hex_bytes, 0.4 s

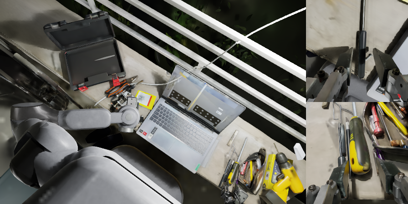R 378 1083 -94, 32 75 58, 88 0 -48, 43. L -90 1100 220, 3 98 18, 100 -1 -10, 30. Camera 1122, 0 96 27, 100 0 0

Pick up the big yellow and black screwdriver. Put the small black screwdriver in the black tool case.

80D7F78F580080080088E8007F6843800800800B2D
